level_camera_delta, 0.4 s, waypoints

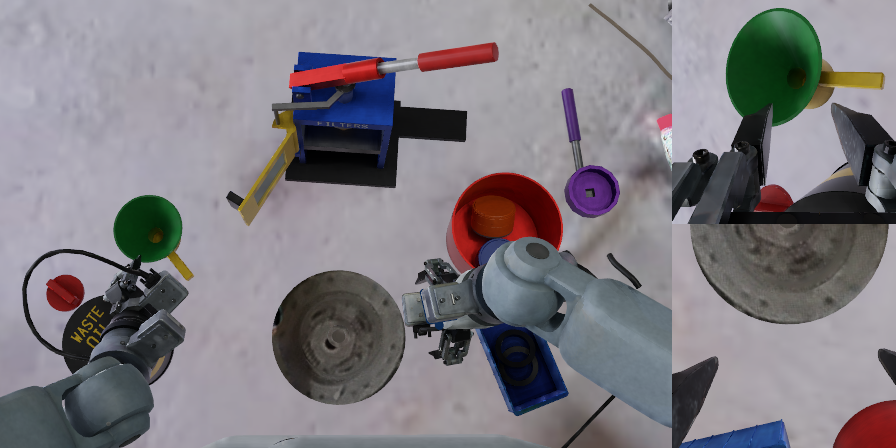R 128 1225 101, -29 96 -5, -17 0 99, 101. L -271 1198 170, -5 77 64, 64 52 -57, 39. Camera 1329, 0 98 19, 100 0 0

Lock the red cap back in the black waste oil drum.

R500500500500500500501 L458491488496444475501
